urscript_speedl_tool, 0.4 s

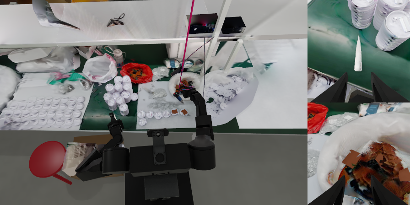R 237 1287 833, -42 51 75, 91 16 39, 40. L -295 1259 525, -22 74 64, 94 -1 34, 37. Camera 1351, -1 88 48, 100 1 0

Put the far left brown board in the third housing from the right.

speedl(in_tool([0.017, -0.018, 0.067, -0.05, -0.06, -0.20]), a=5) # right
rq_move(154) # right
speedl(in_tool([0.000, 0.000, 0.000, 0.00, 0.00, 0.00]), a=5) # left
rq_move(158) # left
